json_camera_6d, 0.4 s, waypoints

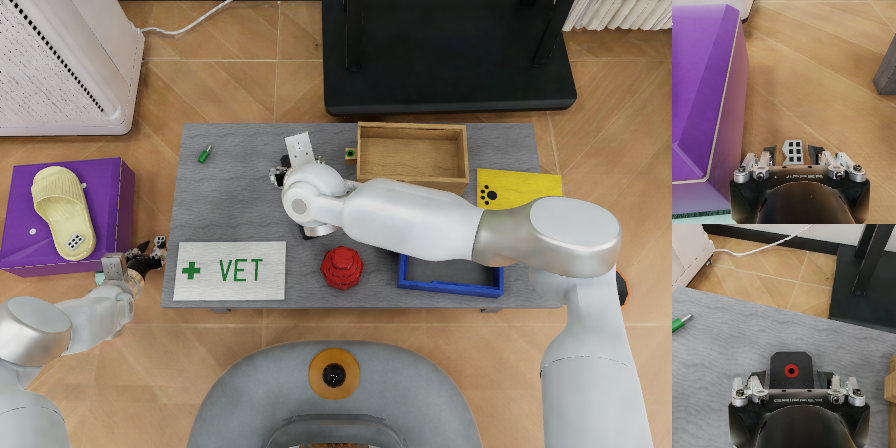R -85 -123 996, -17 -28 95, 96 -26 9, 65. L -466 48 1230, -1 -43 90, 100 -2 0, 42. Camera 1198, 0 -34 -94
{"right": {"position": [-0.085, -0.123, 0.996], "rotation": [-0.221, -0.925, -0.309, 0.961, -0.261, 0.093], "gripper": 0.065}, "left": {"position": [-0.466, 0.048, 1.230], "rotation": [-0.019, -0.903, -0.430, 1.000, -0.021, 0.001], "gripper": 0.042}}

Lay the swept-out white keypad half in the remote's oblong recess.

{"right": {"position": [-0.086, -0.124, 0.996], "rotation": [-0.219, -0.925, -0.311, 0.961, -0.259, 0.092], "gripper": 0.066}, "left": {"position": [-0.466, 0.049, 1.244], "rotation": [-0.020, -0.910, -0.415, 1.000, -0.021, -0.004], "gripper": 0.041}}
